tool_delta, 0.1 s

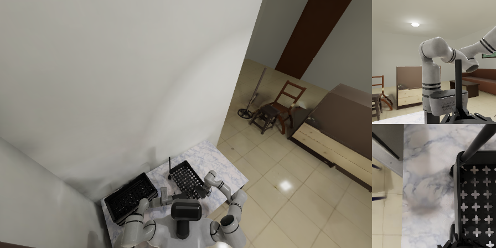R 193 1244 415, 0 100 0, -58 0 81, 7. L 68 1057 338, 98 1 20, 20 0 -98, 11. Camera 1340, 2 71 70, 100 -3 0

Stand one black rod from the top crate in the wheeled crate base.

R500500500500500500493 L496500500500500500489
